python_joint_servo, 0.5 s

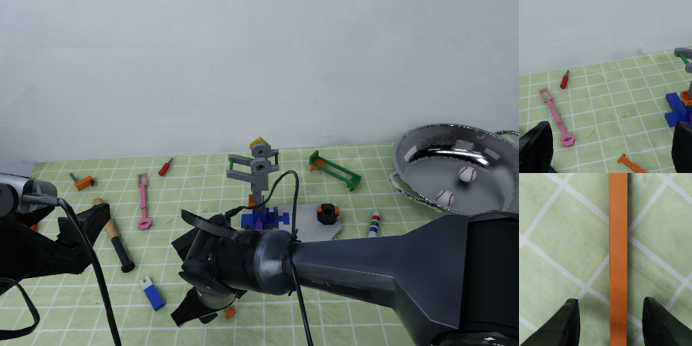R joints 63 126 -91 -11 46 31, 247 116 27, 21 15 -97, 62 -79 2, 33. L joints -8 34 -31 -10 25 11, 240 240 279, 89 -19 -41, -23 -97 -4, 66. Camera 13 14 547, 71 4 -70, 0 -100 -7
right.servo_j([1.094, 2.196, -1.581, -0.197, 0.803, 0.544])
right.gripper.move(0.033)
left.servo_j([-0.147, 0.590, -0.539, -0.177, 0.430, 0.193])
left.gripper.move(0.066)

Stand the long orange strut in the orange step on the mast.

right.servo_j([1.084, 2.225, -1.580, -0.201, 0.770, 0.560])
right.gripper.move(0.032)
left.gripper.move(0.067)
